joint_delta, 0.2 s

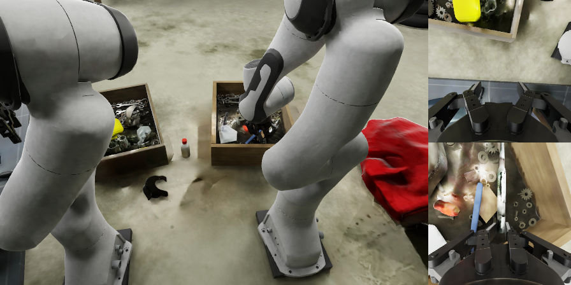R joints 13 -3 -14 -162 -29 154 20, 343 -303 80, -6 -20 -98, -62 -76 19, 18. L joints 69 -36 -32 -154 -21 120 78, 292 503 273, 0 0 -100, -94 -34 -1, 70. Camera -356 -4 794, 70 -10 -71, -14 -99 0

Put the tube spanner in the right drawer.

R500500500500500500500486 L500500500500500500500499
